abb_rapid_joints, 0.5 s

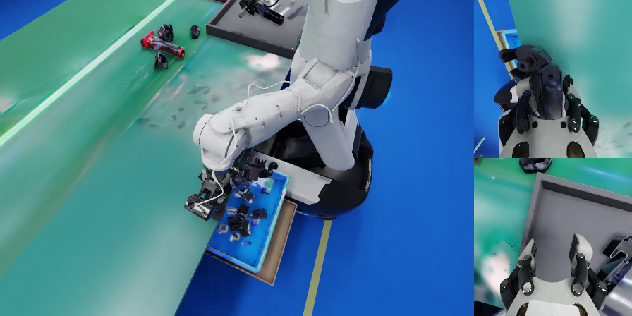R joints -99 -56 87 -116 -60 2 56, 389 -271 101, 59 17 -79, 27 -96 0, 67. L joints 94 -95 -146 -101 82 29 -77, 124 565 20, 1 26 -97, 100 -7 -1, 42. Camera -1 728 643, 15 -44 -88, -91 -40 4
T_ROB_R: MoveAbsJ [-98.9,-56.0,86.8,-116.2,-60.2,1.8,55.8], vmax, fine, tool0;
T_ROB_R: g_MoveTo 67.1;
T_ROB_L: MoveAbsJ [93.9,-94.8,-145.6,-100.7,81.8,29.3,-77.4], vmax, fine, tool0;
T_ROB_L: g_MoveTo 42.2;

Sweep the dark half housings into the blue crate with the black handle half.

T_ROB_R: g_MoveTo 68.0;
T_ROB_L: MoveAbsJ [99.9,-92.6,-143.1,-110.2,80.8,30.9,-86.0], vmax, fine, tool0;
T_ROB_L: g_MoveTo 0.0;
